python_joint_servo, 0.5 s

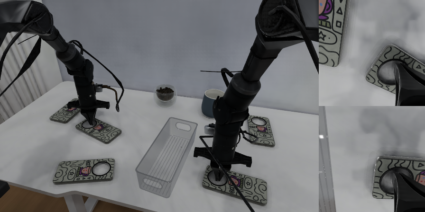R joints 28 136 -63 -4 22 34, 297 -143 15, -2 -1 -100, -2 -100 1, 0. L joints 4 145 -91 0 37 -12, 436 322 18, 2 0 -100, 24 -97 1, 0. Camera -158 -91 516, 82 21 -54, 25 -97 0
right.servo_j([0.489, 2.373, -1.103, -0.076, 0.375, 0.589])
right.gripper.move(0.000)
left.servo_j([0.073, 2.525, -1.585, 0.009, 0.648, -0.210])
left.gripper.move(0.000)

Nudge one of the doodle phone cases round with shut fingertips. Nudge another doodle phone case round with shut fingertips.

right.servo_j([0.283, 2.466, -1.400, -0.033, 0.561, 0.349])
left.servo_j([-0.055, 2.687, -1.945, 0.011, 0.755, -0.341])
